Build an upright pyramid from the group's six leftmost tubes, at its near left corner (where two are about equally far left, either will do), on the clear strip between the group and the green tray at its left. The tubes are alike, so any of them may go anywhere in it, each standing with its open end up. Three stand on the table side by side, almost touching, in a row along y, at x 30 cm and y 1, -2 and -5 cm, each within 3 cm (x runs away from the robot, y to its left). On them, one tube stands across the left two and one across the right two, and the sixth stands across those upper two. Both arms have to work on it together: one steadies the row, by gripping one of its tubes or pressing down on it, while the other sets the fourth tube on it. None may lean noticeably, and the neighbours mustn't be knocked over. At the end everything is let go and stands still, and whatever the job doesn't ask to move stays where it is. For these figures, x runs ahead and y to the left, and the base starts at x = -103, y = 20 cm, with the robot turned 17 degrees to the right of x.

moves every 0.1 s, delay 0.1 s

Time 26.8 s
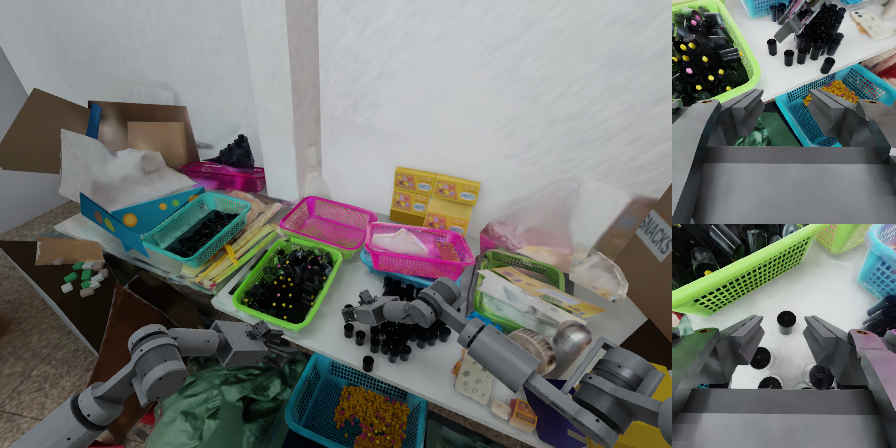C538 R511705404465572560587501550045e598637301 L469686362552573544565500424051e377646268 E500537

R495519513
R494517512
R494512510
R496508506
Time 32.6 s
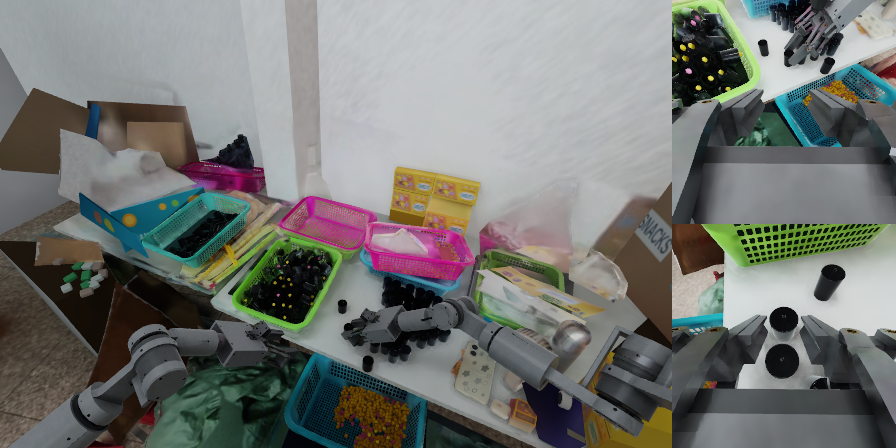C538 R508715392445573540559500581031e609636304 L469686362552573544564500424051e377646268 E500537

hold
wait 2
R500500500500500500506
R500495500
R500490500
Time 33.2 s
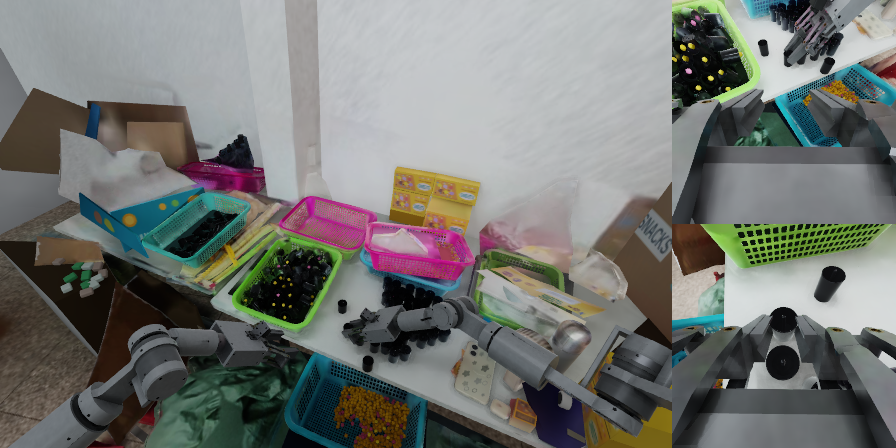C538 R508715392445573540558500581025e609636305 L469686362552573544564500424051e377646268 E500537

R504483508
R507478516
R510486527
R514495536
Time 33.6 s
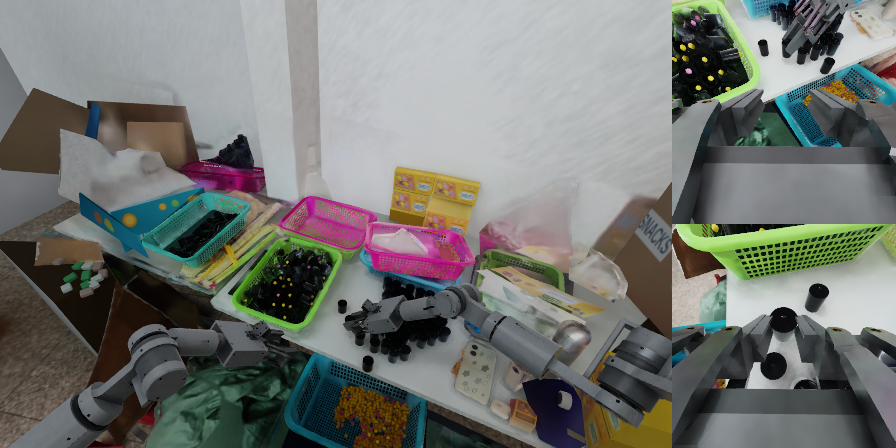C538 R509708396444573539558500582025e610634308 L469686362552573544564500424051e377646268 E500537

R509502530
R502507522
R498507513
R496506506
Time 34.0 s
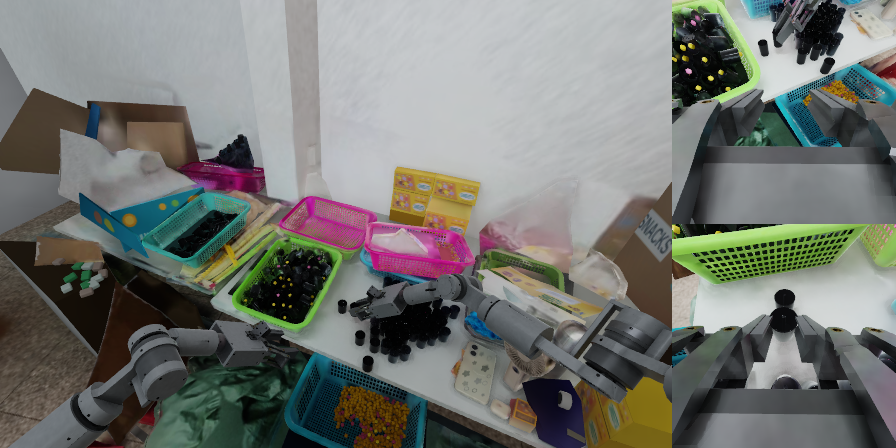C538 R513710408445573540558500581025e606630314 L469686362552573544564500424051e377646268 E500537

R498503502
hold
hold
hold
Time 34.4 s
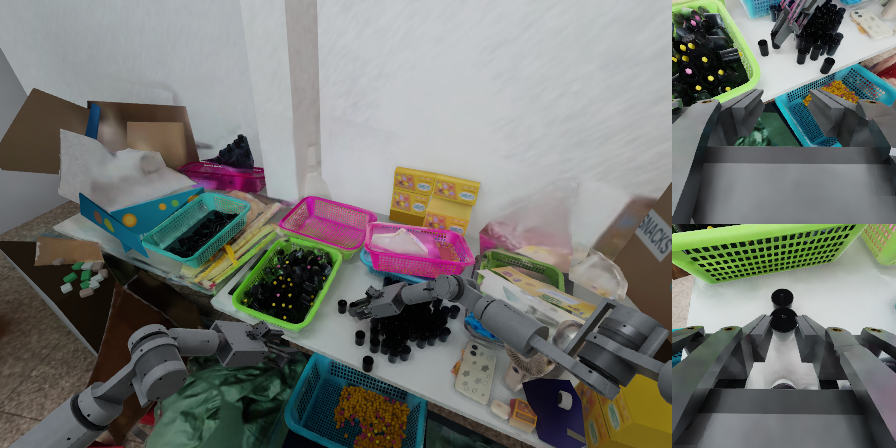C538 R513711409445573540558500581025e604629315 L469686362552573544564500424051e377646268 E500537

R499503504
R498504507
R496505508
R496506509
R497506506
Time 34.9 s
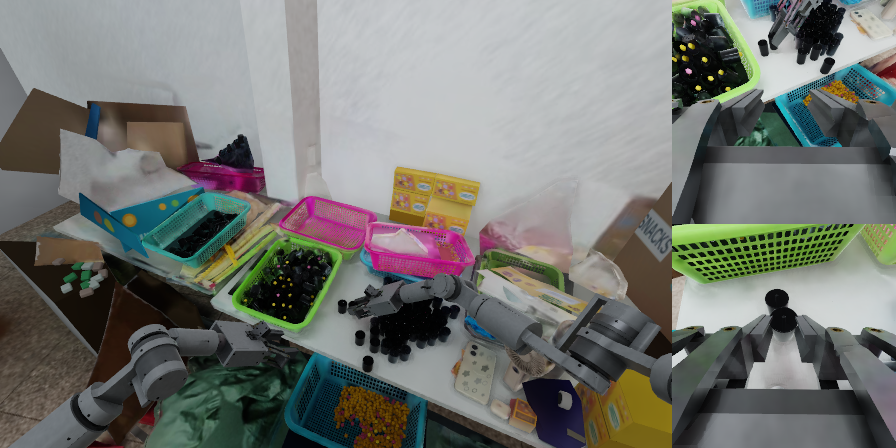C538 R512713412445573540558500581025e600627316 L469686362552573544564500424051e377646268 E500537

R498506504
R499505502
R499502501
hold
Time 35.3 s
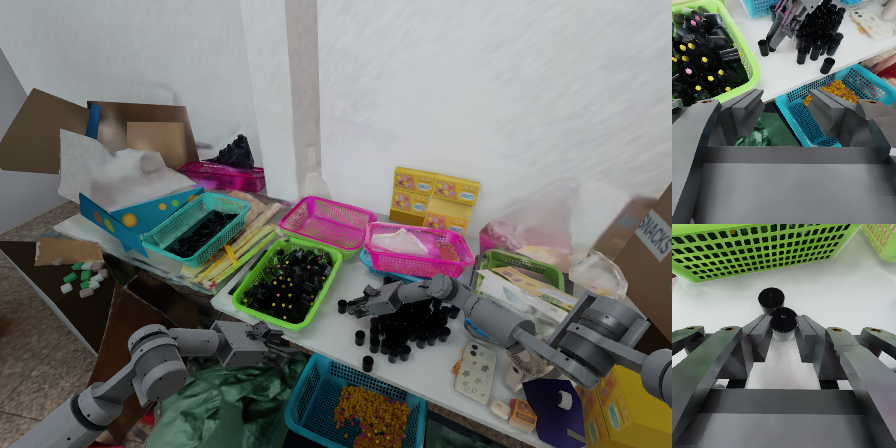C538 R511715414445573540558500581025e596626317 L469686362552573544564500424051e377646268 E500537

hold
hold
hold
R499500500500500500522
R499500500500500500522
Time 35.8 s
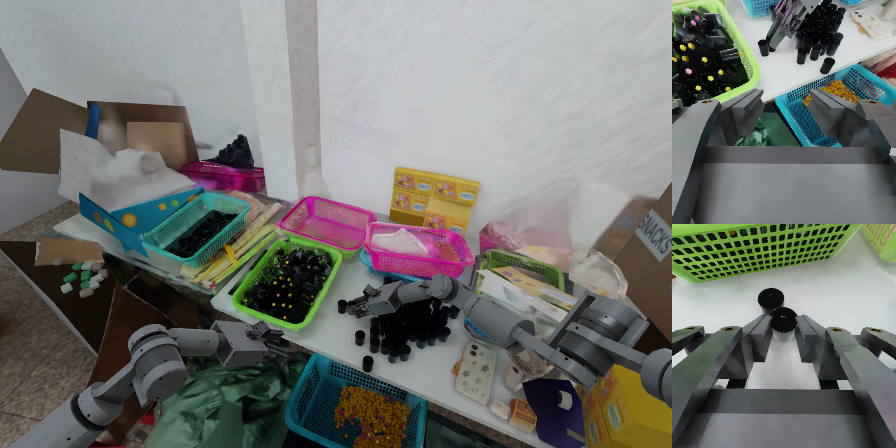C538 R511715414445573540559500581027e596626317 L469686362552573544564500424051e377646268 E500537

R500500500500499500517
hold
R501495499
R503490497
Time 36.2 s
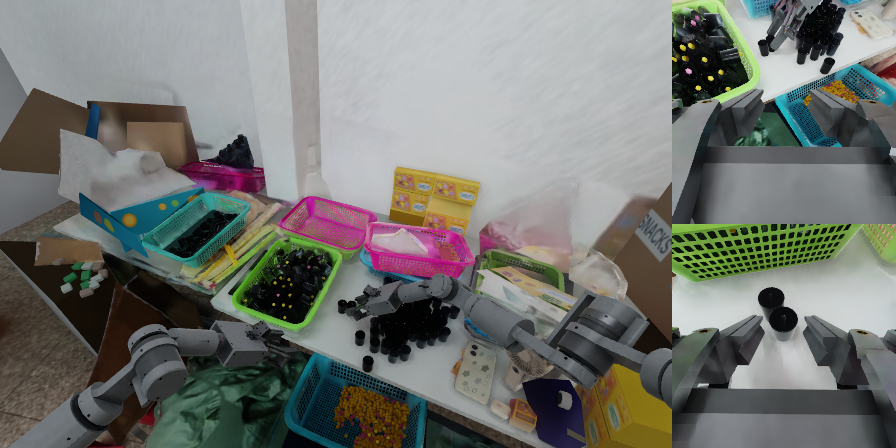C538 R511715414444573540558500581045e597626317 L469686362552573544564500424051e377646268 E500537

R509480492500498500500
R513470488500496499500
R519479475500487497500
R522489464499479495500
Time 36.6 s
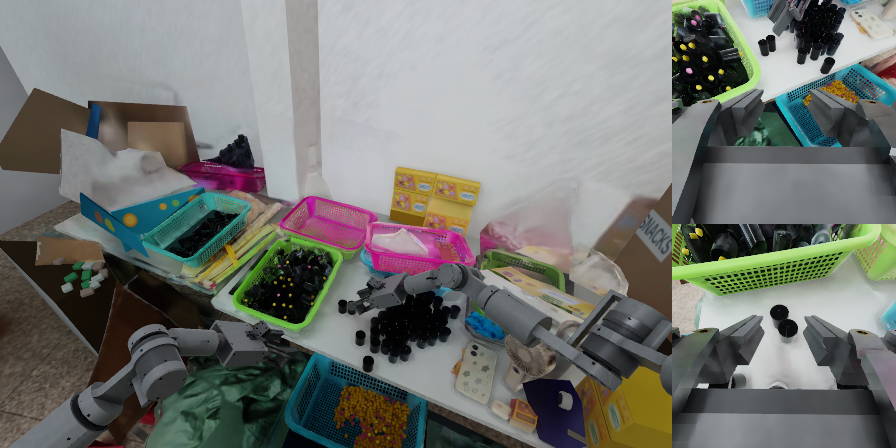C538 R513703410442573536553500585045e608627317 L468686362552573544564500424051e377646268 E500537

R522493461498479496500
R521492462498478496500
R518493466498481496500
R515493471499484497500e510497501
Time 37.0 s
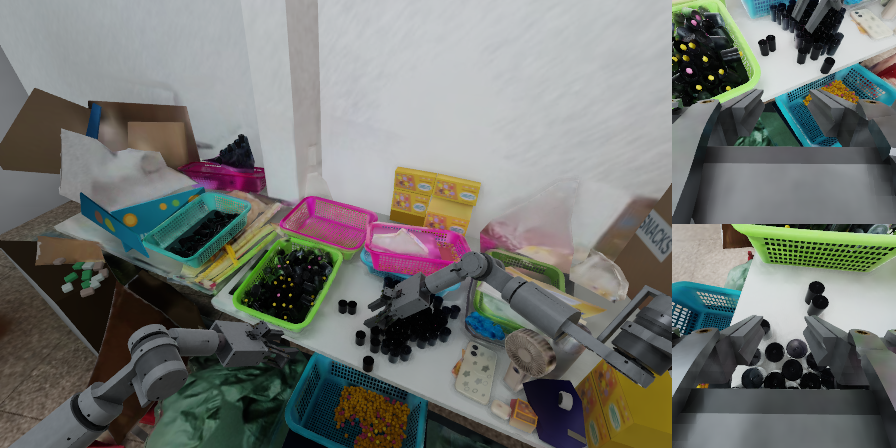C538 R523701392439578515523500597045e618625318 L469686362552573544564500424051e377646268 E500537

R503505482499489498500
R493517493499495499500
R491513497
R493508500
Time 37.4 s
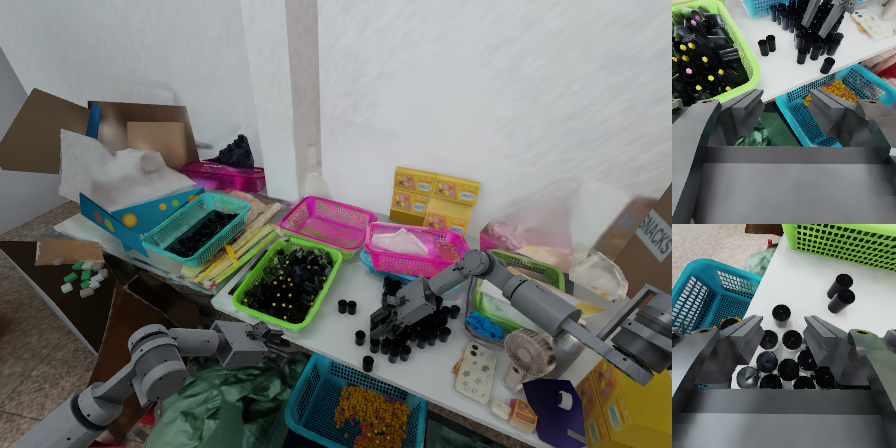C538 R524704386440580506510500599045e618625318 L469686362552573544564500424051e377646268 E500537

R496504501
hold
hold
hold
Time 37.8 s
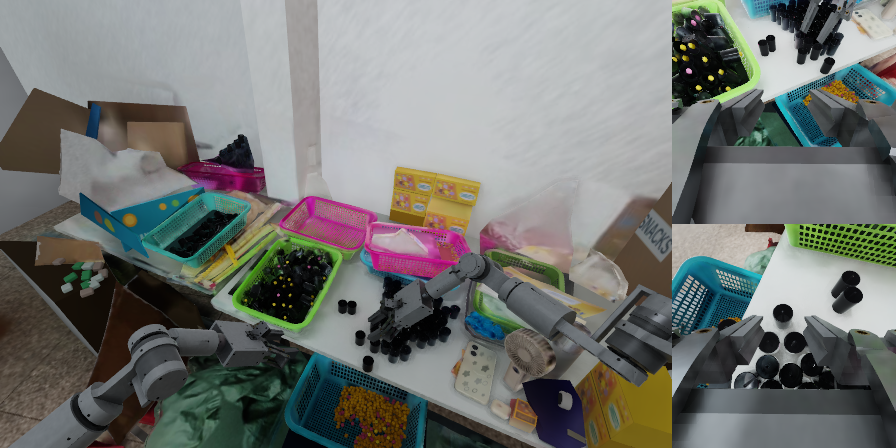C538 R523706386440580506510500599045e616625318 L469686362552573544564500424051e377646268 E500537

R496504499
R492508499
R491511500
R490513501
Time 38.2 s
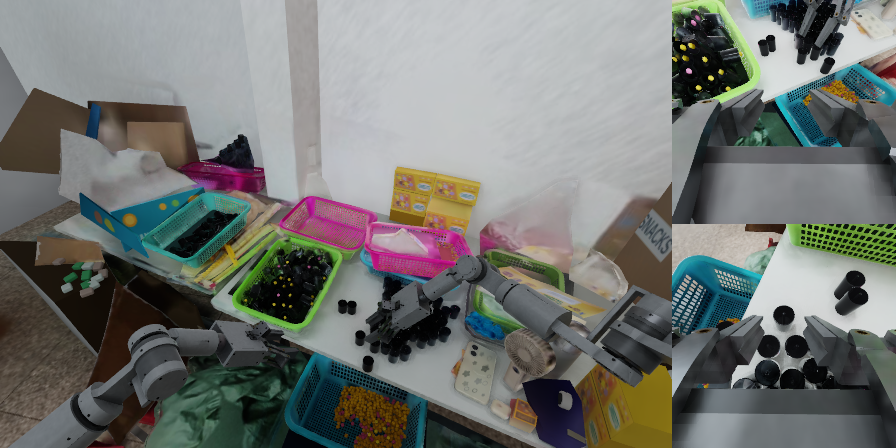C538 R521708386440580506510500600045e614626318 L469686362552573544564500424051e377646268 E500537

R490512500
R492510500
R494509501
R495507500
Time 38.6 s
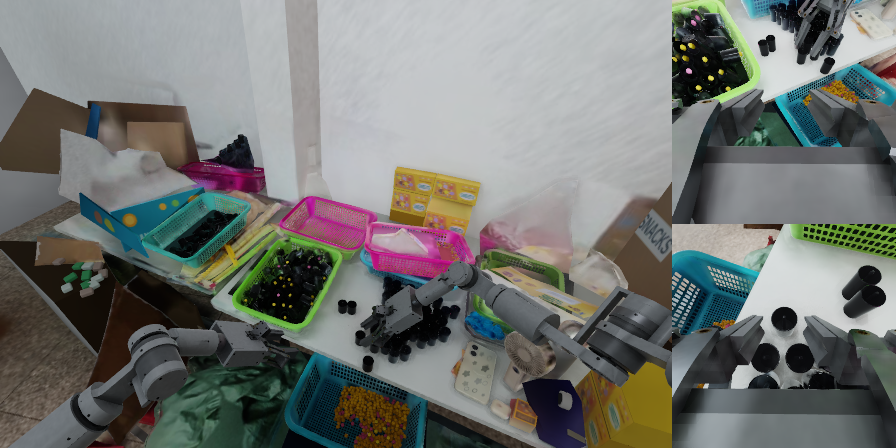C538 R518713386440580506510500600045e609626318 L469686362552573544564500424051e377646268 E500537

R497504500
R498502500
R499501500500500501474
R499501500500500501474
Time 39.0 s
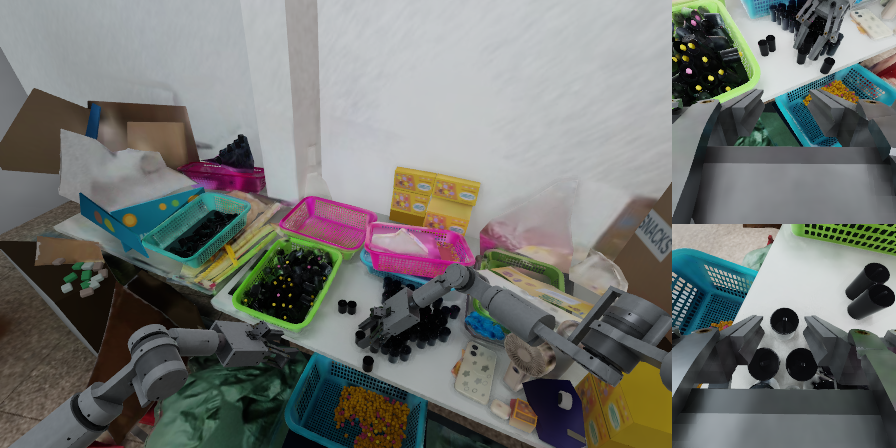C538 R516715386440580506510500600041e606626318 L469686362552573544564500424051e377646268 E500537

R500501500500500500482
R500500500500500500495
R500500500500500500495
R500501500500500500495
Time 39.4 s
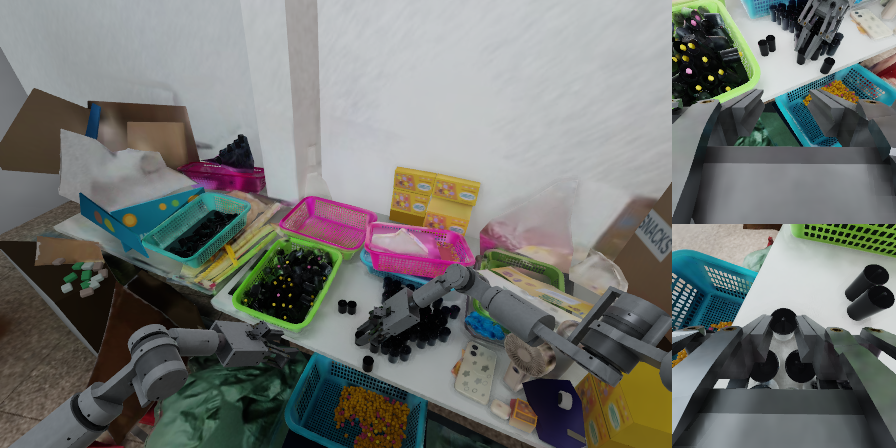C538 R516715386440580506510500600025e607626318 L469686362552573544564500424051e377646268 E500537

R500495500500500500505 L506502501
R500488500 L512504502500501500500
R501483507500505500500 L525507505
R503481514500511499500 L536510508500502500500
R504489524501518499500 L549512511501503500500e527496525
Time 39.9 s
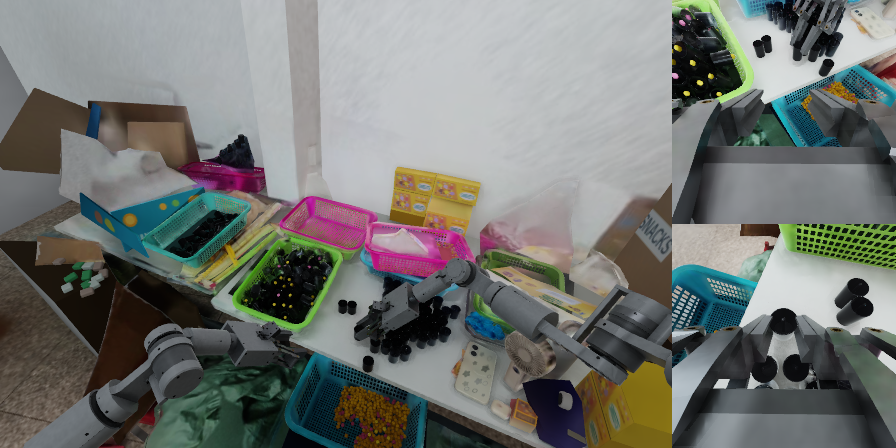C538 R515708388440579509516501599025e609626318 L476689364553573543564500423051e383646271 E500537

R506497534501525500500 L558514514501503500500e532493530
R505500531501523500500 L560514514500504500500
R504500527501520499500 L561514513500504499500
R503504522501514499500 L555512512501503499500
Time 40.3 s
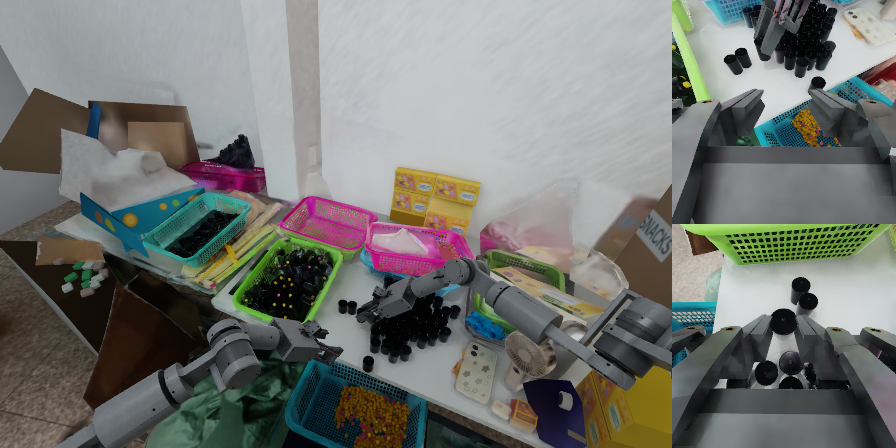C538 R518706402447580529549500587025e611627317 L500696369555573541560500420051e397642282 E500537

R502509518501507500500 L547510510501503500500e528484528
R501509512500504500500 L534513510e517484528
R500507507 L522516511
R500504504 L513512508
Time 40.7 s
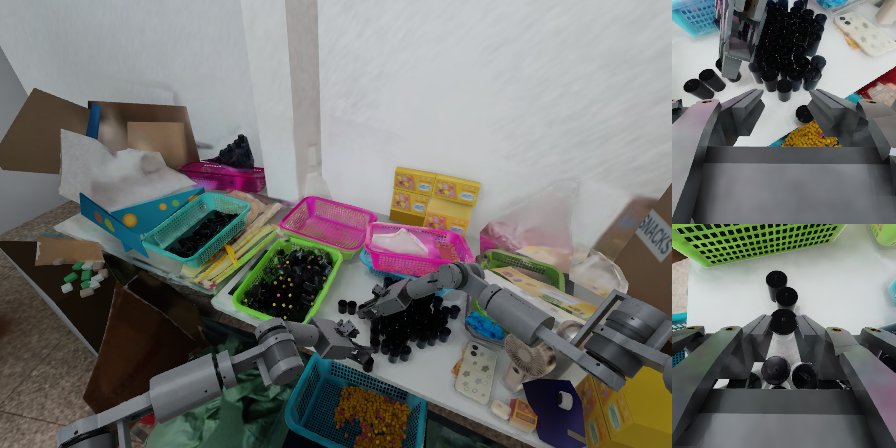C538 R519711407451580535558500581025e607627317 L518703374556573539556501417051e408637292 E500537

L508507504
L503503502e498496509
Le495497508
hold
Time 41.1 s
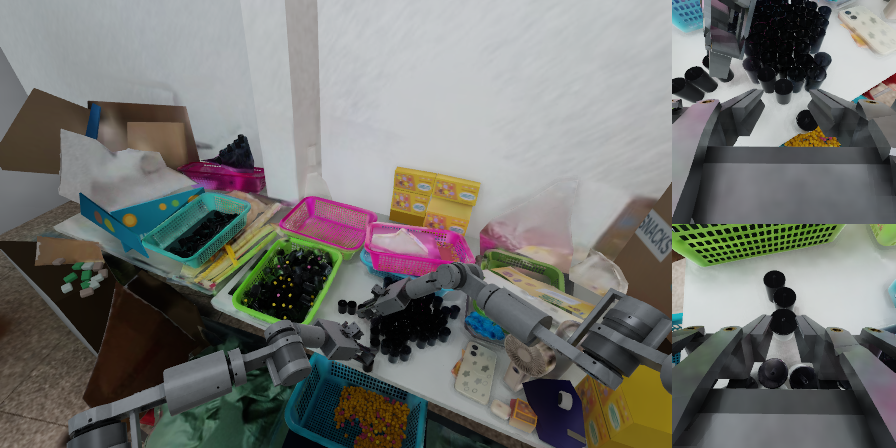C538 R519711408451580535558500581025e606627317 L521706375556573539557500418051e411634295 E500537

hold
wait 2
R501503505 L504503503
R501506510 L506507507
R500507509 L508510508
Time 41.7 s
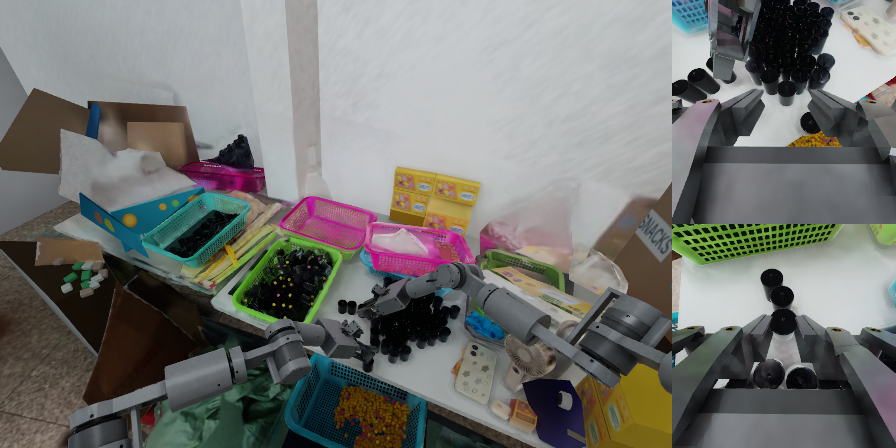C538 R520712409451580535558500582025e605626318 L521707377556573539557500418051e412633297 E500537

R500509507 L510512508e510488514
R500507504 L509510507e509488514
R499504501 L508508506
R500503500 L507508504
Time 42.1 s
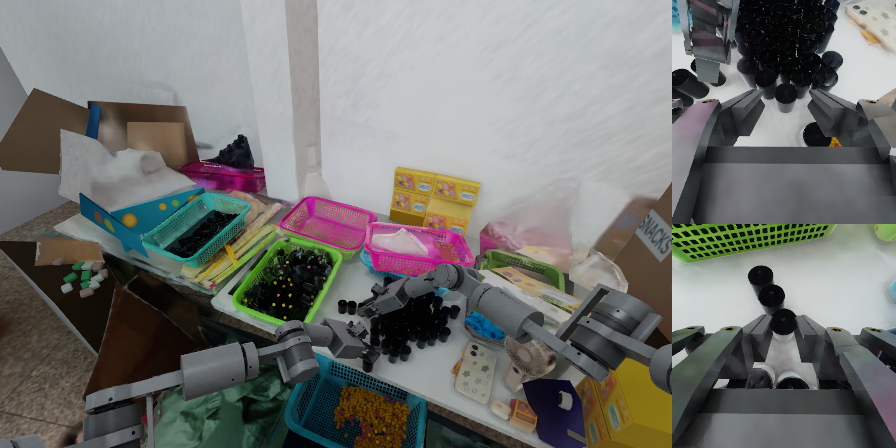C538 R520715412451580535558500581025e601625319 L525712379556573539557500418051e416629301 E500537

L505506503
L504503502e502494508
L502502501e499494508
L500501501500500500469
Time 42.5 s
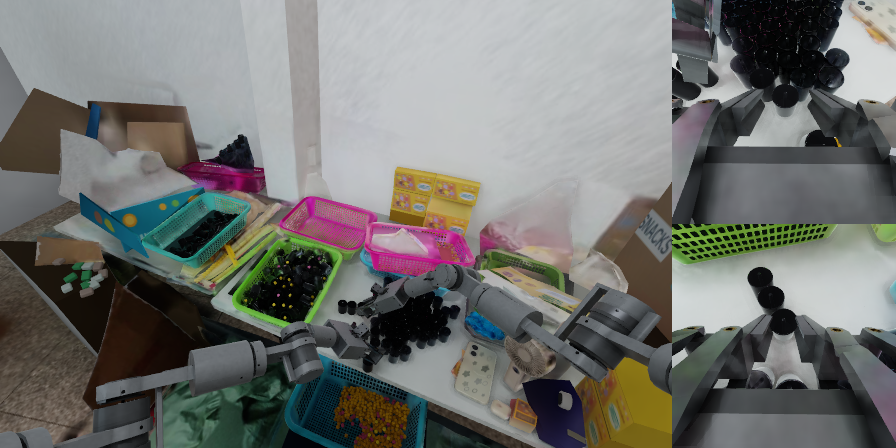C538 R519715413451580536558500581025e601625319 L527714380557573539556500417051e420627302 E500537

L501501500500500500469
L500501500500500500480
hold
hold
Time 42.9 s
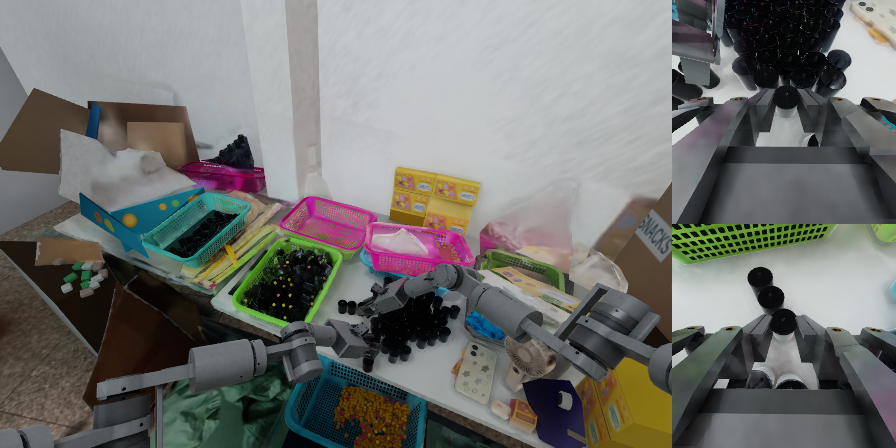C538 R519715413451580536558500581025e601625319 L527714381557573539557500417025e419626303 E500537

hold
L498494500500500500506
L496489500
L487482507500499500500
L478475513500497500500
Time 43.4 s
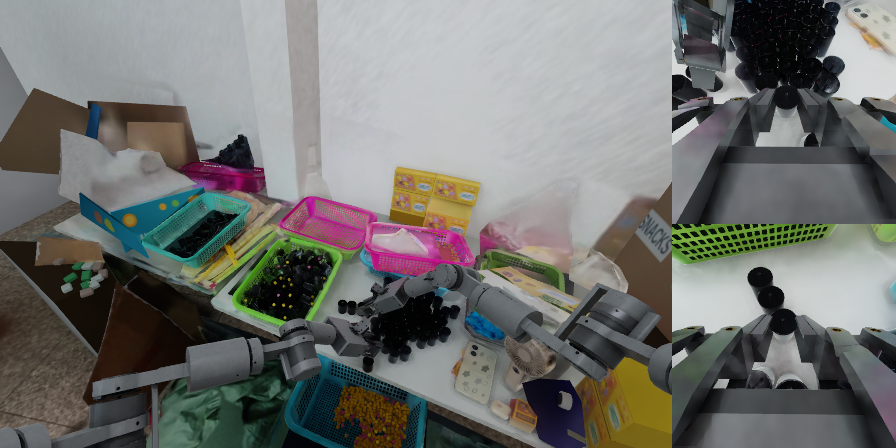C538 R519715413451580536558500581025e601625319 L526710381557573539556500417025e416627304 E500537

L465477524500493500500
L455482533500491500500e466497516
L455484538500491501500e471492518
L459483541500492501500
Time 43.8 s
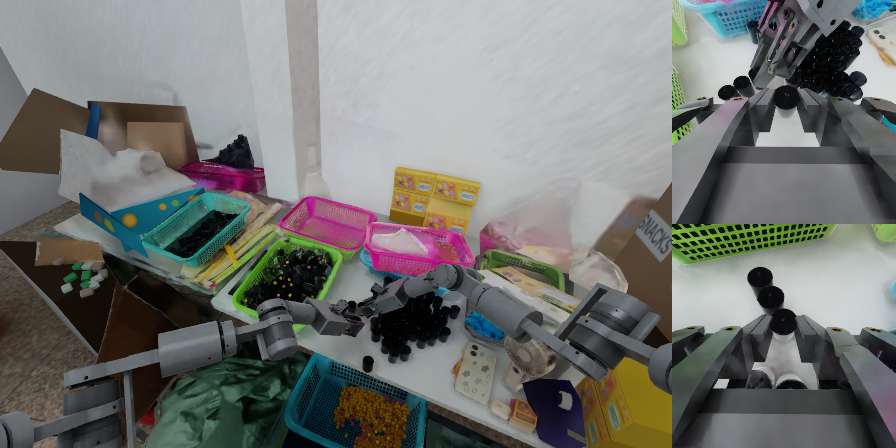C538 R519715413451580536558500581025e601625319 L510701392552573544565500424025e404627309 E500537

L484488541500495500500
L506494542
L513500533
L513505524
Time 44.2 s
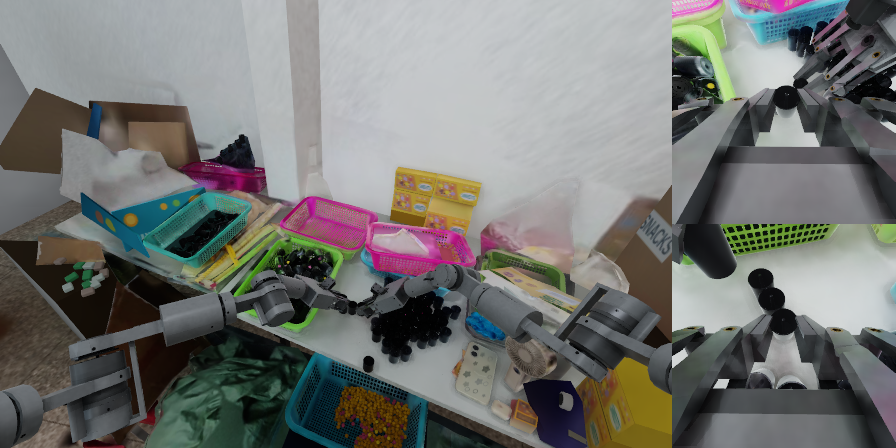C538 R519715413451580536558500581025e601625319 L505697409549573548570500428025e406620316 E500537

L509506514
L505505507
L503503503
hold
